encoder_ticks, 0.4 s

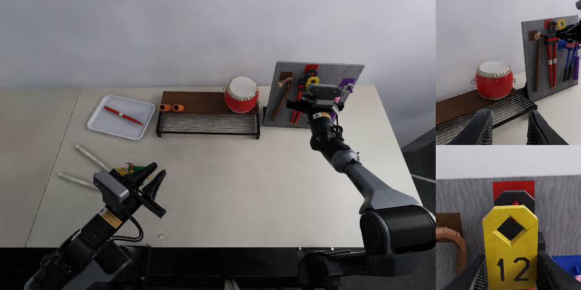R joints 9 95 -57 31 -21 -26, 495 -276 264, 97 -5 -24, -5 -100 0, 33. L joints -39 28 -24 24 7 -24, 194 162 327, 81 -57 -11, -58 -81 -3, 22. Camera 0 0 850, 45 3 -89, 2 -100 -2
2148,3125,1401,2397,1806,1753,33,1605,2371,1778,2322,2129,1780,22

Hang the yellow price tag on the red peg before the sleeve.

2149,3127,1402,2413,1789,1741,0,1605,2371,1778,2322,2128,1780,22
